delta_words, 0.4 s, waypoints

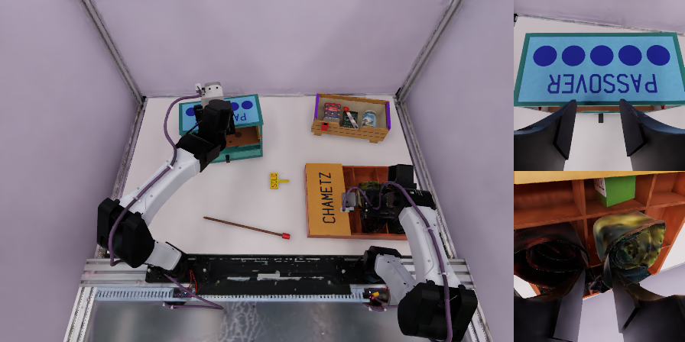R 368 855 349, -12 93 34, 2 -34 94, 35. L -141 690 571, -13 39 91, 99 -2 15, 53. Camera 954, -2 87 49, 100 2 0

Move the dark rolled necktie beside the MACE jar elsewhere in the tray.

R left 1 down 7 away 1 tipnear 1 tipleft 1 close 1 L left 4 up 5 away 49 tipnear 8 cw 1 open 1
